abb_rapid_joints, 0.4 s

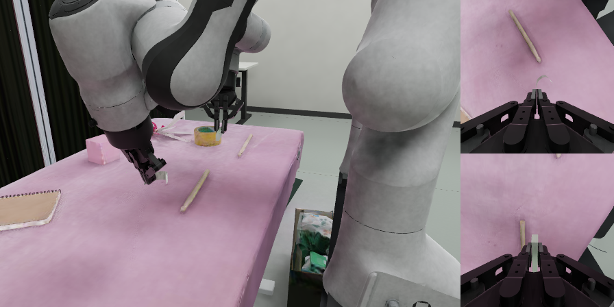R joints 13 -3 -4 -149 32 140 15, 409 -135 140, -8 33 -94, -97 -23 0, 9. L joints -18 -7 27 -154 -43 141 112, 407 239 144, 10 -47 -88, -91 32 -27, 2. Camera 65 721 399, 32 -88 -35, -94 -35 1
T_ROB_R: MoveAbsJ [12.6,-2.8,-3.7,-149.1,32.0,140.3,14.8], vmax, fine, tool0;
T_ROB_R: g_MoveTo 8.7;
T_ROB_L: MoveAbsJ [-17.6,-7.0,26.7,-154.0,-42.8,141.0,111.8], vmax, fine, tool0;
T_ROB_L: g_MoveTo 1.9;

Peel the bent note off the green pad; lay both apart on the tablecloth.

T_ROB_R: MoveAbsJ [11.1,3.2,-5.1,-148.8,35.8,144.0,7.0], vmax, fine, tool0;
T_ROB_R: g_MoveTo 0.0;
T_ROB_L: MoveAbsJ [-15.7,-1.0,29.8,-153.4,-47.1,140.6,121.9], vmax, fine, tool0;
T_ROB_L: g_MoveTo 0.2;
